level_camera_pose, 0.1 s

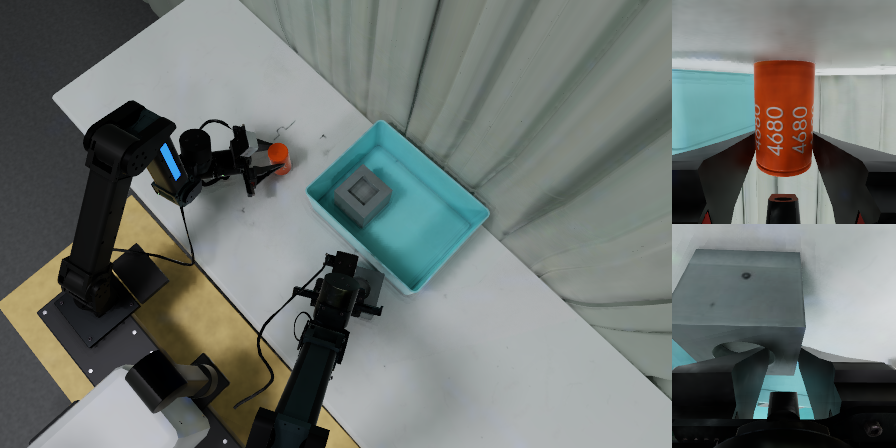R 13 1023 184, 15 82 55, -97 1 25, 25. L -134 1042 483, 94 22 25, -25 0 97, 46. Camera 1101, 0 96 30, 100 0 0
R503756296515582555403501525025 L467760371594522525475500597046

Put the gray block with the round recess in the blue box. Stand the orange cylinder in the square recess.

R503756295515583554403500526000 L467760371594522525474501597017
